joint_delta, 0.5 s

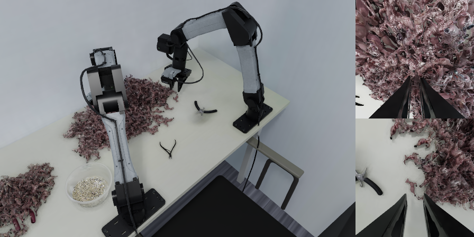R joints 18 110 80 -61 -16 -93, 317 -159 57, -10 27 -96, 94 35 0, 33. L joints -27 137 121 -76 0 -95, 402 99 43, -3 2 -100, 92 -39 -4, 19. Camera -336 447 787, 50 -48 -72, -69 -73 0

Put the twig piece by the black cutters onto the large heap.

R499501479518500499499 L507491488522501512515
